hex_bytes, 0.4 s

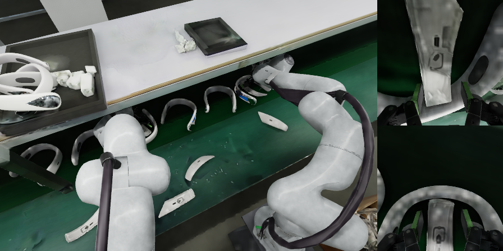R 373 925 912, -38 85 37, 68 -2 74, 64. L -240 935 549, 40 91 8, 58 -32 75, 64. Camera 952, 0 85 53, 100 0 0

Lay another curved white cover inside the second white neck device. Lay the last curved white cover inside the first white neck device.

800800800800800800437800800800800800800459
